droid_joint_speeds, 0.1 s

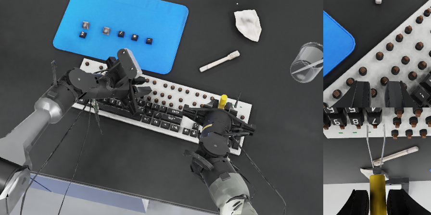R joints 33 114 -80 -61 33 -95, 481 -102 115, 77 -7 -63, 8 100 -1, 14. L joints -11 126 -90 -58 37 82, 513 96 69, 44 -59 -68, -79 -61 1, 10. Camera 114 -38 990, 36 8 -93, 21 -98 0

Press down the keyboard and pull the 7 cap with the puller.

[-0.01, 0.03, 0.07, -0.15, -0.05, 0.19, 1.00, -0.15, 0.03, 0.06, -0.20, 0.22, 0.40, 0.89]
